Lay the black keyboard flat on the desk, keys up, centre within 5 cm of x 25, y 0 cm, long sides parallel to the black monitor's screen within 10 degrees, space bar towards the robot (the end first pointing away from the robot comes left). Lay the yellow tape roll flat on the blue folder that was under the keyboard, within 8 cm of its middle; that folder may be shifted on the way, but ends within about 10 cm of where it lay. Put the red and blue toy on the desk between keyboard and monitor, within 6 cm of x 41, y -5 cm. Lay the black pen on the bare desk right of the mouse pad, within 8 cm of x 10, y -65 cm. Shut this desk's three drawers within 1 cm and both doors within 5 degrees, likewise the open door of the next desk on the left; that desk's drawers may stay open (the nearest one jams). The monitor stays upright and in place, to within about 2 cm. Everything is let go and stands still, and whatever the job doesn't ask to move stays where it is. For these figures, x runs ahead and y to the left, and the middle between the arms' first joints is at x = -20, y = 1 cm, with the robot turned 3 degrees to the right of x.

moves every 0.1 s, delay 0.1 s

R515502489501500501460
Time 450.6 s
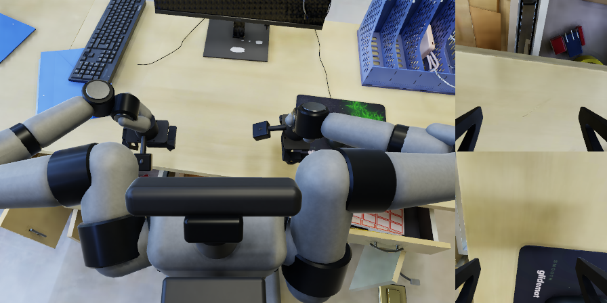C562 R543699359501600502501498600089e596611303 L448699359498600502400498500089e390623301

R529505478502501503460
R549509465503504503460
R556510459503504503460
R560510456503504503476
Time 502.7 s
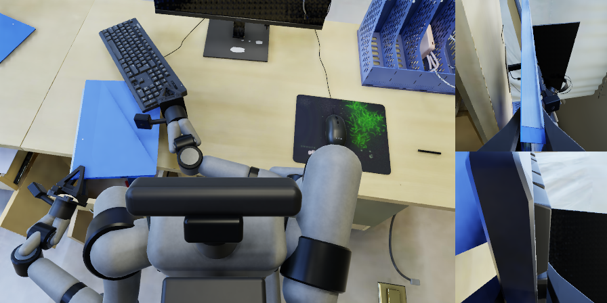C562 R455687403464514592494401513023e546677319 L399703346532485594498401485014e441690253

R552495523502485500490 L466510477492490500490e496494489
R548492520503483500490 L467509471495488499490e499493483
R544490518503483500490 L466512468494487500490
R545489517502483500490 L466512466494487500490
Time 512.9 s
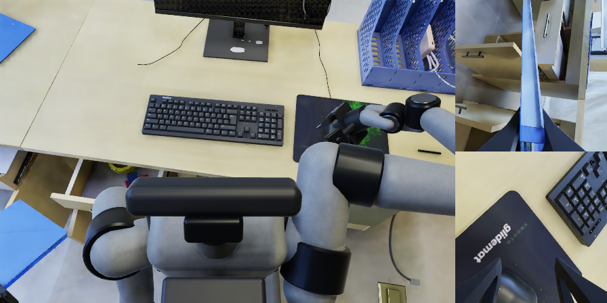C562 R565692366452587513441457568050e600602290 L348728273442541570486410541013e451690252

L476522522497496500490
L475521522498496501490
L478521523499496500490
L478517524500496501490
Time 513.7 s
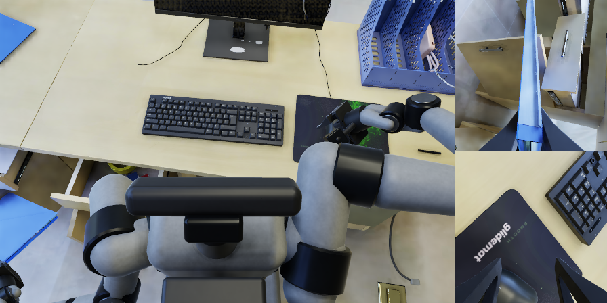C562 R565692366453587514441457569050e600602290 L331744290434543562481411542013e439692266

L487515533502497501490
L491514535502497501490
L495514537502497500490
L501514539503498499490
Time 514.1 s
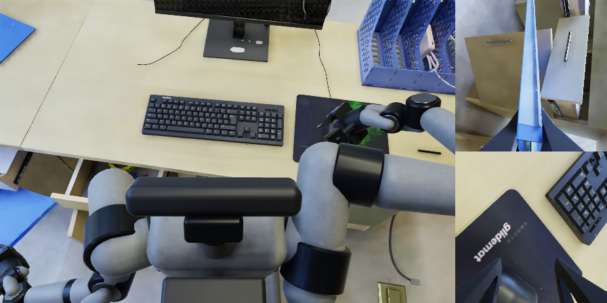C562 R565692366453587514441457569050e600602290 L327750302430541559480410538013e435692274

L507515540503498498490
L512515539503498498490
L516516539503499497490
L518516539504499497490
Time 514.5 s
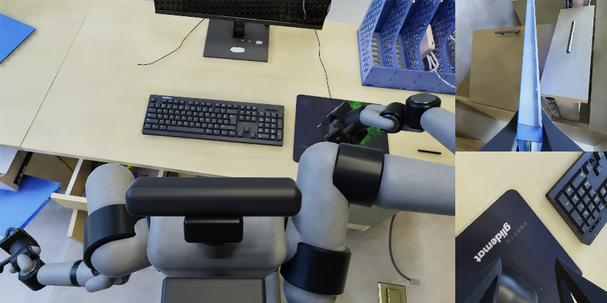C562 R565692366453587514441457569050e600602290 L329755316429539558477409533013e436692282

L517515539504499497490
L517513538503499497490
L516512537503500497490
L512508531
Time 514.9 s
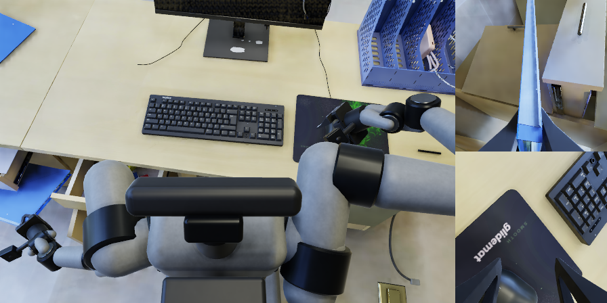C562 R565692366453587514441457569050e600602290 L334760328428539557473408528013e438692289

L509504526
L507502522
L506502520
L505502515
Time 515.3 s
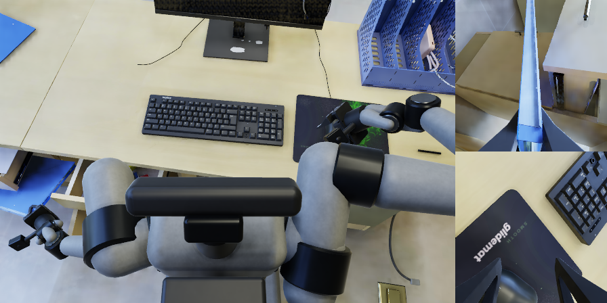C562 R565692366453587514441457569050e600602290 L336762336428538558472408527013e438691292

L505501512
L505500510
L505500510
L505500510
L505500510
L504500510
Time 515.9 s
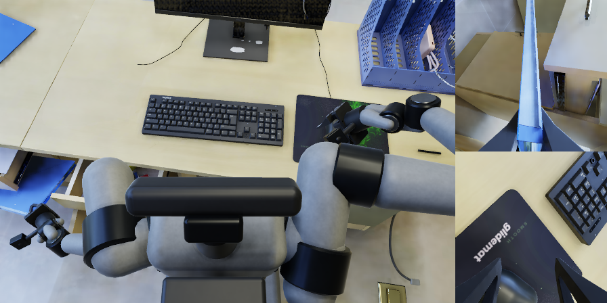C562 R565692366453587514441457569050e600602290 L336762336428539557472408527013e438691293

L504500509
L503500507
L502500506
L502500505
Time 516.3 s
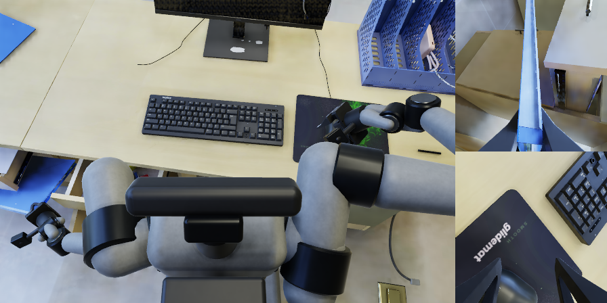C562 R565692366453587514441457569050e600602290 L337762338428539558472408527013e438691293

L502500505
L502500505
L502500505
L502500505
L502500504
L501500503
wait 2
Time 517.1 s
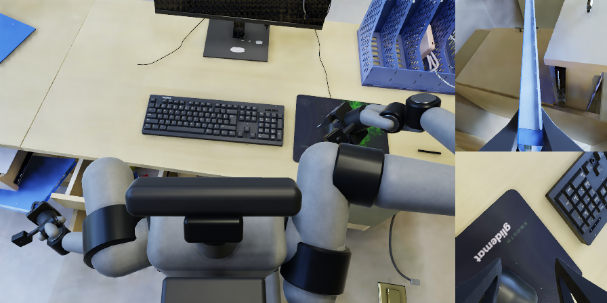C562 R565692366453587514441457569050e600602290 L337762339429539558472408527013e439691294

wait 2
L498494483497497501490
L495489465495494502490
L492485441492489504490
L489487419488486505490
L487483412488485506490
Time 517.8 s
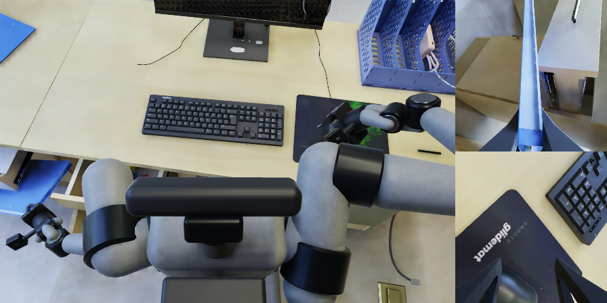C562 R565692366453587514441457569050e600602290 L336756331424539553474408530013e444692292

L490481416489486505490
L491470426495487508490
L491460433500489511490
L493446455509494515490
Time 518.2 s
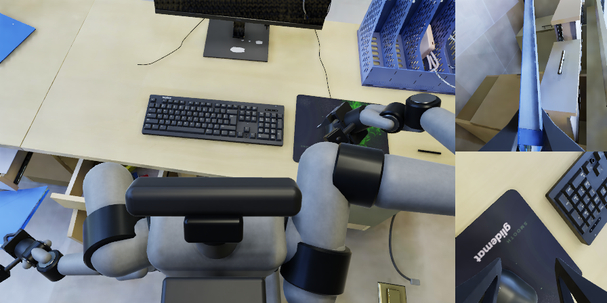C562 R565692366453587514441457569050e600602290 L332745305414535537477409534013e451694287

L495434473516498518490
L500434496519505517490
L504438511519509516490
L509448525514515513490
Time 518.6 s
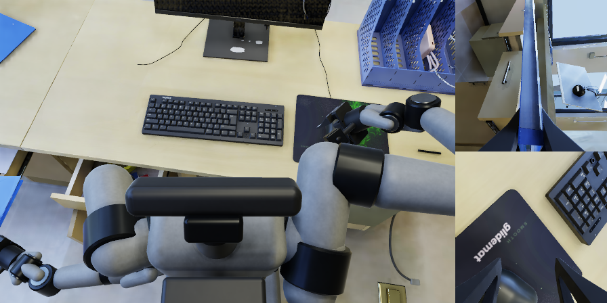C562 R565692366453587514441457569050e600602290 L331720303411505546499401511013e455694285

L511455531510518510490
L514466540503522507490
L515471548499524506490
L517476552496525505490
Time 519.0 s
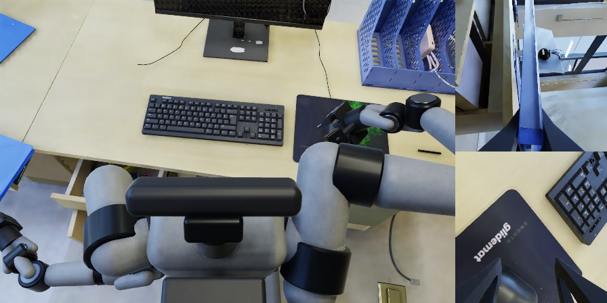C562 R565692366453587514441457569050e600602290 L337704321429489570511401495013e453694283

L516480551494524504490
L515480551492523504490
L515480551492523505490
L515476553492522506490e462492497
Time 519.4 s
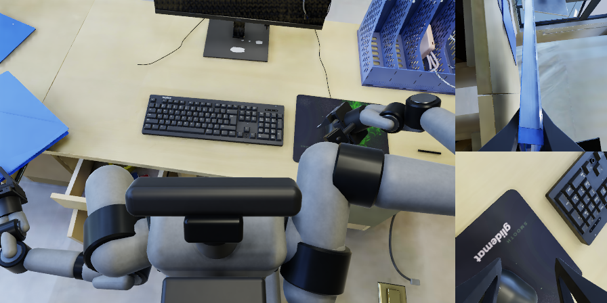C562 R565692366453587514441457569050e600602290 L346697346460493591515401498013e443693281

L514474555491522507490e459488503
L513473553489520508490
L511472553489519509490
L509476546490516509490
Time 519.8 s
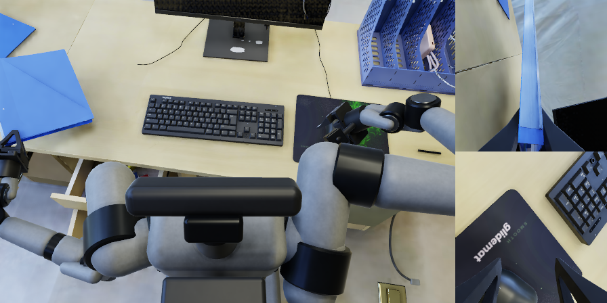C562 R565692366453587514441457569050e600602290 L355688370492504600524403505013e428689284

L506478539492513508490
L501492524494507505490
L498504514496503503490
L494515503
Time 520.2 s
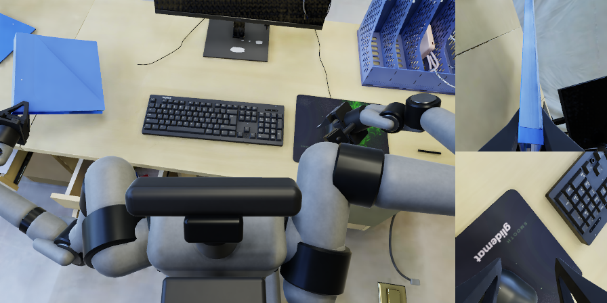C562 R565692366453587514441457569050e600602290 L361682385511514598534406509013e417682290

L493520497
L489525495494496504540
L486533496487495508540
L486537497483494510539
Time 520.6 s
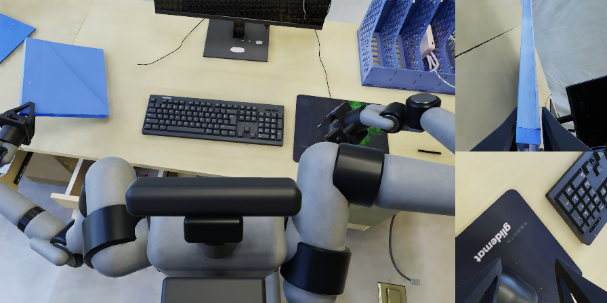C562 R565692366453587514441457569050e600602290 L361689387511519598537408513031e415681290

L485537496482494510519
L482528486486494507506
L477518476491494505500
L472511466494494503500
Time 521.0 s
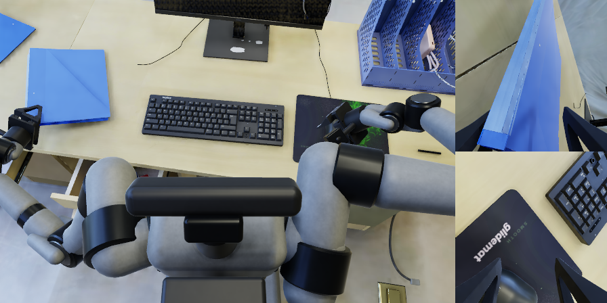C562 R565692366453587514441457569050e600602290 L358700387505537593545416531060e414680289

L472508461495494502500
L474497462497495502500
L476487464498497501500
L480483469
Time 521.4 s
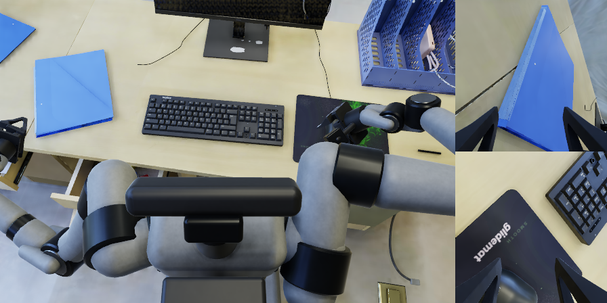C562 R565692366453587514441457569050e600602290 L350699376500542591546419537060e412679285

L482484474499498502500
L489495483
L492503488498498501500
L495505492
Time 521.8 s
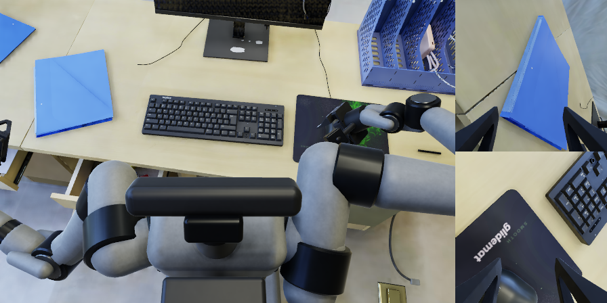C562 R565692366453587514441457569050e600602290 L346692370500542591548420537060e410677283

L494505492
L494505492
L494505492499497500500
L494505491499497500500
L494505492
L495506492
L494506492
L494506492
L494506492
L494506492499497500500
L499506492500501508460
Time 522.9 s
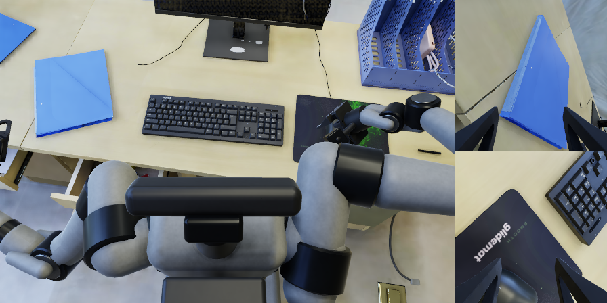C562 R565692366453587514441457569050e600602290 L346692370500542591548420537060e409677281

L506506495500507516460
L511508495499511524460
L514509496499514528474
L515511494500516530492
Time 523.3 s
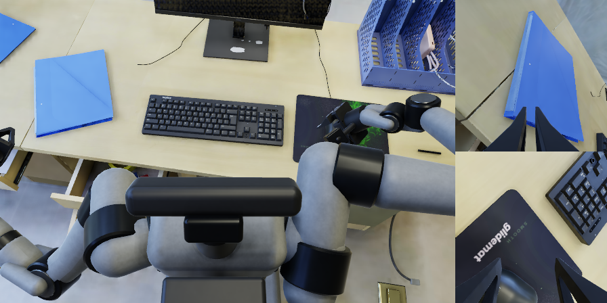C562 R565692366453587514441457569050e600602290 L350692370501539592569433528004e409677272

L514512493500516530500
L513512493500518528500
L512511494501519527500
L511511493501520527500e501496485
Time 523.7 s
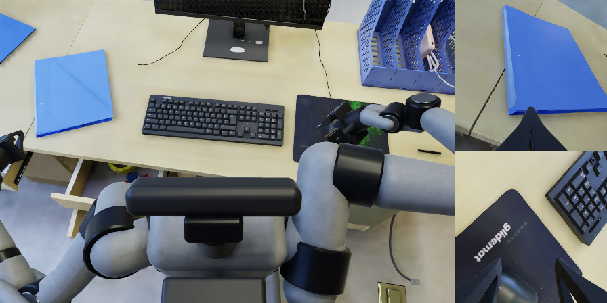C562 R565692366453587514441457569050e600602290 L355695369507538592594466506000e409674259

L512511493501521527500e503500490
L510509492502521526500
L508510491503522525500
L508513489501522524500
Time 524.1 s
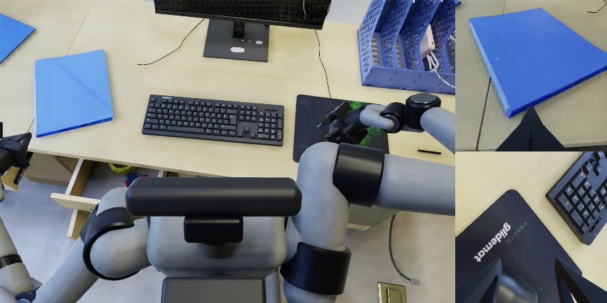C562 R565692366453587514441457569050e600602290 L360697368521539590597504476000e408673256

L511514489500522524500e502503503
L515513488499523524500e504506504
L516512488500523523500
L518511487499524523500
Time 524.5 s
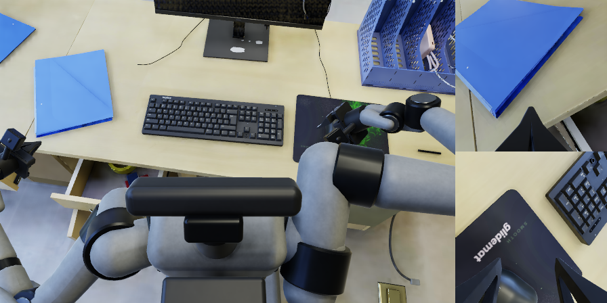C562 R565692366453587514441457569050e600602290 L366702364535549580577534446000e408672256

L522515485496524524500
L526518481494524524500e505505498
L529520478493524523500e510509497
L531515481495523521500
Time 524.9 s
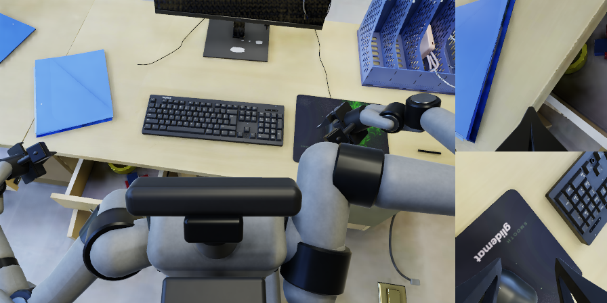C562 R565692366453587514441457569050e600602290 L376709358541566563540549422000e407671255

L532513482494524522500
L534518477492525523500e510505491
L534522474491525523500e514509491
L534522477493523522500
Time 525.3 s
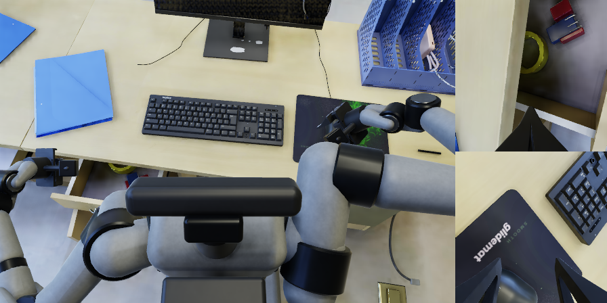C562 R565692366453587514441457569050e600602290 L389715351536583542496546411000e410673253

L534523479492524522500
L527544480493518516500
L518561484495512510500e520519502
L507560487497505505500e524524507
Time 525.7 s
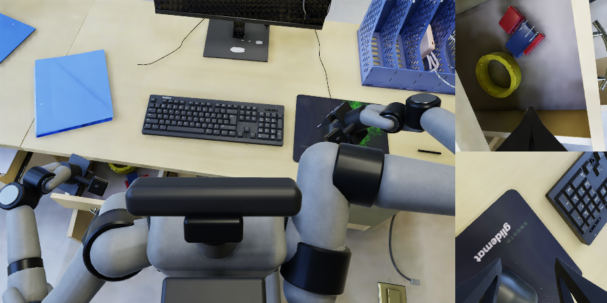C562 R565692366453587514441457569050e600602290 L401728345521594525459532414000e413675251

L501548493499499501500
L495526487497498501500
L496514475494498501500
L495506467492497501500e517505487
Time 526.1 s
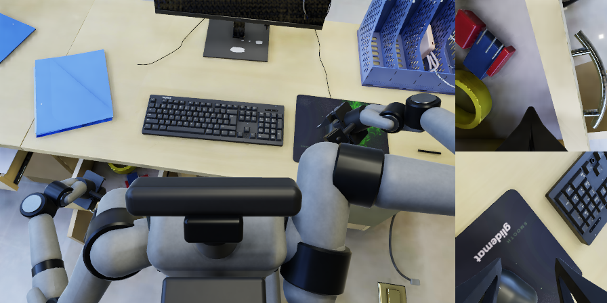C562 R565692366453587514441457569050e600602290 L401745341518596520458526413000e419681252

L496504461491496501500e520505485
L496504459491496501500
L496504458491497501500
L497505460490497501500
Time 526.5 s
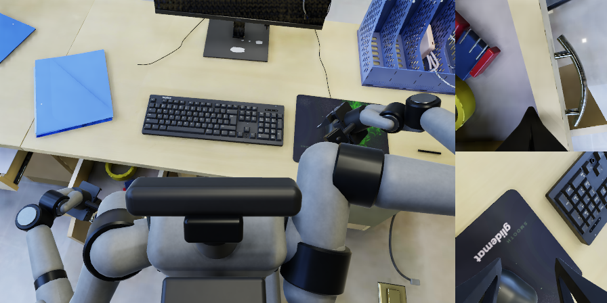C562 R565692366453587514441457569050e600602290 L399745330516598512462517409000e424682248

L497505463491497501500
L511504484494488497540e520506491
L524504502497480493540e530514497
L538503520500472489540
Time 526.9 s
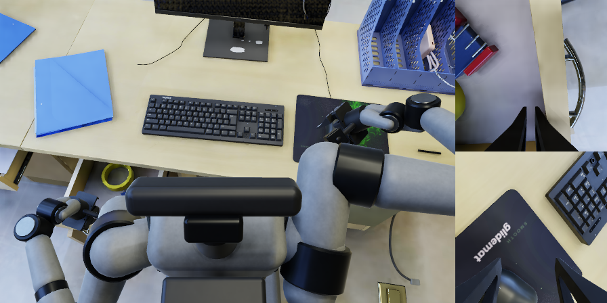C562 R565692366453587514441457569050e600602290 L400746322515599505473509404018e429682244

L541501529502468488540
L539500531503468489528
L535499529502470490515
L526500521501477492500e529508505
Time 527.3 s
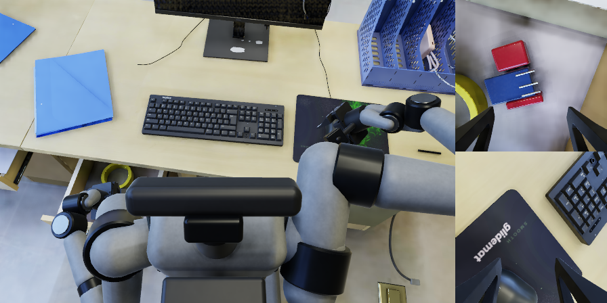C562 R565692366453587514441457569050e600602290 L417747333527595515517511402068e445689246

L519499516501483495500e518503502
L506500506501492499500
L502501500
L498502496
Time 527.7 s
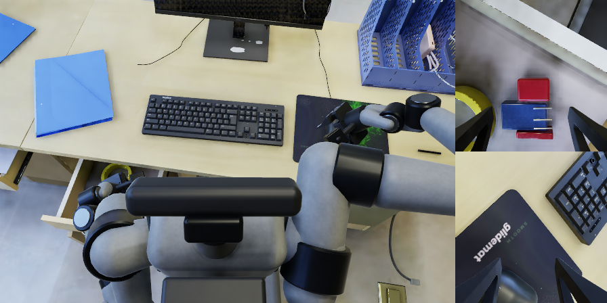C562 R565692366453587514441457569050e600602290 L424746340530593522537510408069e452691248

L498502496
L498502496
L498502496
L498502496
L498502496
L498502496
L499501497
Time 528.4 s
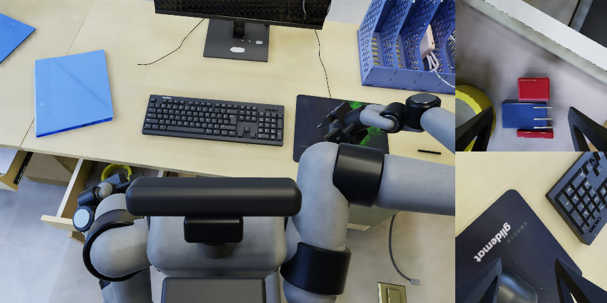C562 R565692366453587514441457569050e600602290 L424746339530593523536511407069e453691248

hold
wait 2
L501513501495499501500
L504525503490499502500
L508528506492500501500
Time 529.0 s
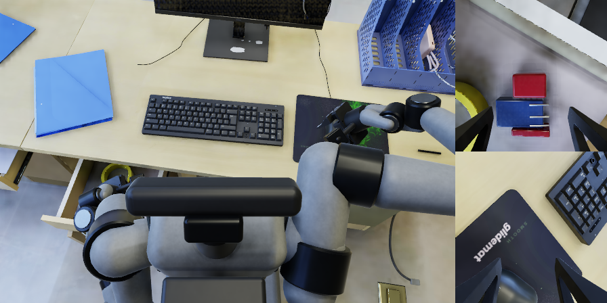C562 R565692366453587514441457569050e600602290 L424750338528594518537507408069e453692248

L505520509497501501500
L504520506e488500503
L505520505e488500502
L502511504500501501460
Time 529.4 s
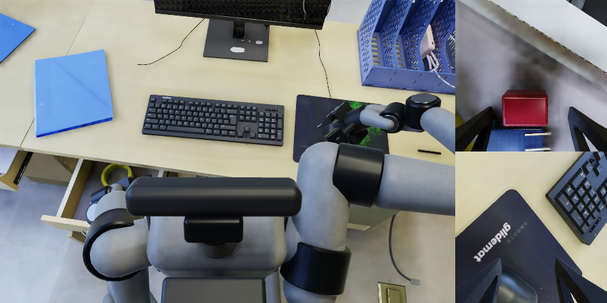C562 R565692366453587514441457569050e600602290 L426759340528595514538502407069e451693251

L500502504500501501460
L499499504500501501460
L500499504500501501460
L500499504501500500460
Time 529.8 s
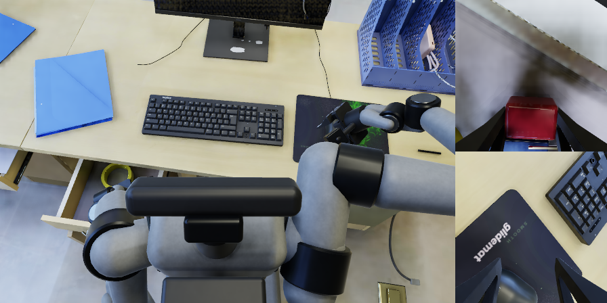C562 R565692366453587514441457569050e600602290 L427761340528595513537502407042e449693251

L500498503501500500460
L498490502
L497481501
L496484502
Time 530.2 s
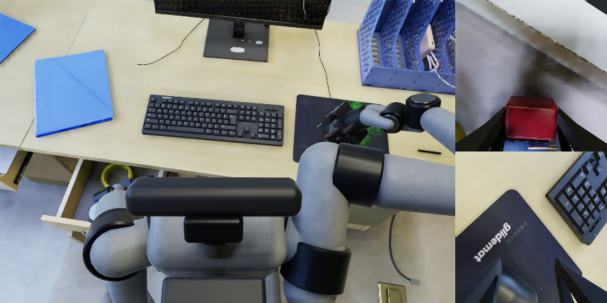C562 R565692366453587514441457569050e600602290 L426759341528595514537503407042e449693251

L499495499
L501501498
L501501498
hold
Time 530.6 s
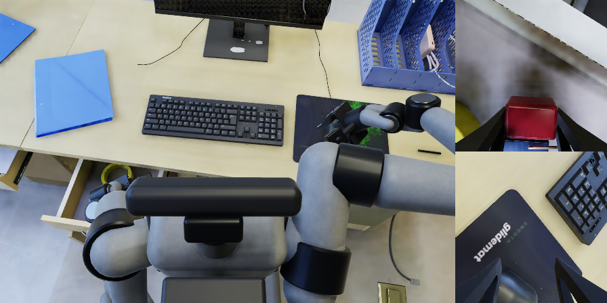C562 R565692366453587514441457569050e600602290 L425756341527595515537504407042e449692250

hold
L494487500505504497490
L487473500512507495490
L474457501518509498490
L472449503522508499490
L467444506524507500490
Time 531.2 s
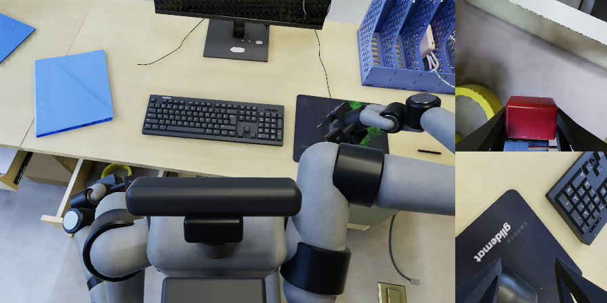C562 R565692366453587514441457569050e600602290 L418743341534589530530520407042e446690248

L468443507524508499490
L467443507524508499490
L466440510525508500490
L479440526523508500490
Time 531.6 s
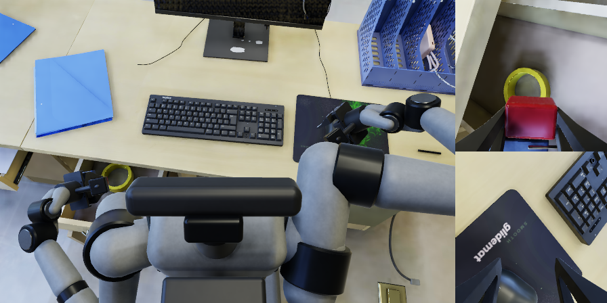C562 R565692366453587514441457569050e600602290 L405721342540574553522549416042e439687247

L490443538520507501490
L513457552512506502490
L527471559505504504490
L540483561499504504490
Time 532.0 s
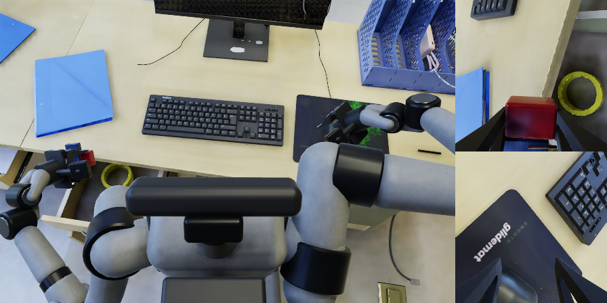C562 R565692366453587514441457569050e600602290 L404703356544563564515565426042e431687254

L538485560499502504490e483502530
L539487559498502504490e480499532
L539487558497502505490
L539484559498502504490
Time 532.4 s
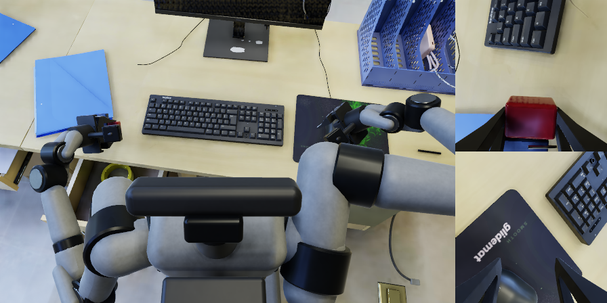C562 R565692366453587514441457569050e600602290 L420701379543568559511561422042e426689266

L538483560499502504490
L537484559499502505490
L537484559498501505490
L538484558497501504490
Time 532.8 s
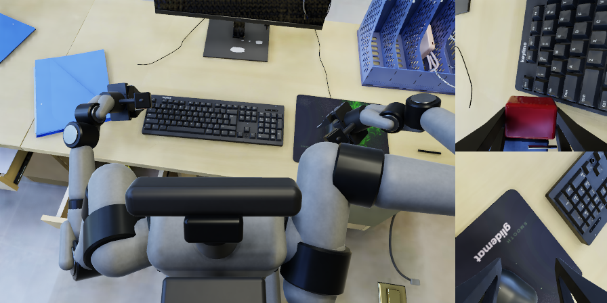C562 R565692366453587514441457569050e600602290 L436698401541573554506557418042e421686286

L540483558497500504490e498477563
L543484556496499503490e506474563
L546484554495499503490
L550484550493498503490
